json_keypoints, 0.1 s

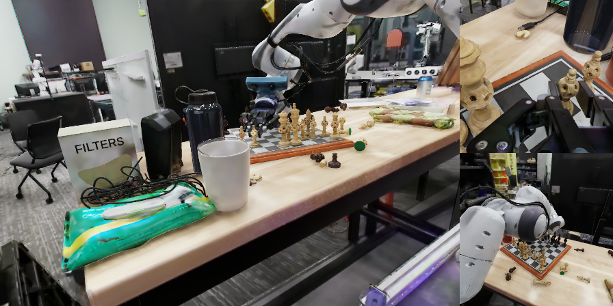R 560 116 61, -52 74 -43, 81 59 3, 27. Camera -68 576 266, 82 -47 -32, -52 -85 -8
{"arm": {"points": [622.7, 27.1, 112.4, 541.2, 101.9, 60.3, 579.3, 129.6, 61.9]}}

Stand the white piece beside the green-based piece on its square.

{"arm": {"points": [622.8, 27.0, 112.2, 539.9, 100.8, 60.2, 580.6, 130.5, 61.9]}}
